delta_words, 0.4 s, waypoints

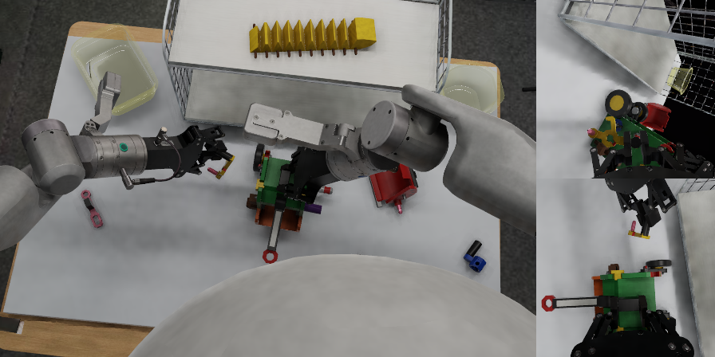R 30 889 300, -49 86 10, 19 -1 98, 24. L -81 921 355, 75 60 27, 47 -78 42, 10. Camera 1021, 0 95 32, 100 0 0

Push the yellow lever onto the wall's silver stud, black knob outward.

R close 15 L right 17 away 7 tipnear 9 ccw 8 tipright 5 close 10
